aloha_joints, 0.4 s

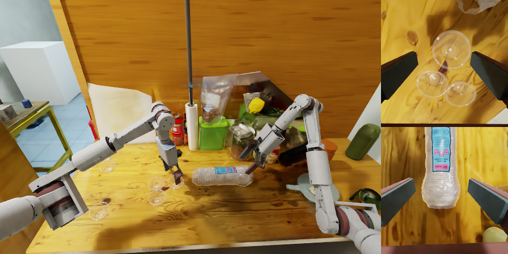R joints 152 -82 -88 -65 36 126 -77, 631 -231 89, 0 45 -89, 100 2 0, 77. L joints -144 -95 149 -81 -45 105 -9, 614 58 51, 6 -8 -99, -84 -54 0, 76. Torso joints 429. Base. Camera 109 0 623, 83 -2 -55, -2 -100 0
[-2.519, -1.650, 2.609, -1.411, -0.787, 1.834, -0.165, 0.98, 2.661, -1.437, -1.536, -1.135, 0.631, 2.199, -1.337, 0.98, 0.429, 0.000, 0.000, 0.000]

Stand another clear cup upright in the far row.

[-2.518, -1.666, 2.620, -1.418, -0.792, 1.836, -0.166, 0.99, 2.661, -1.437, -1.536, -1.135, 0.631, 2.199, -1.337, 1.00, 0.429, 0.000, 0.000, 0.000]
